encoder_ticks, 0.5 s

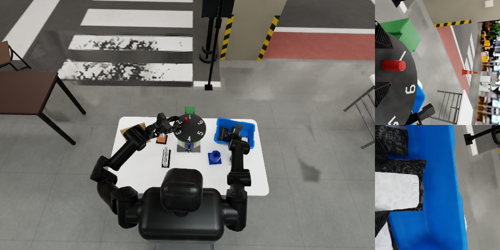R joints -39 -14 3 -44 -25 37 -12, 648 -403 44, 63 -22 -74, -34 -94 -1, 66. L joints -45 44 -42 -108 56 37 -11, 569 33 365, 55 -77 -34, -81 -59 1, 48. Camera -106 -16 1473, 51 0 -86, 2 -100 1
1601,1884,2084,1546,1761,2472,1906,66,1532,2553,1572,816,2681,2471,1918,48

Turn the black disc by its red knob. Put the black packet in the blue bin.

1598,1888,2084,1547,1762,2473,1898,94,1532,2553,1572,816,2681,2471,1918,48
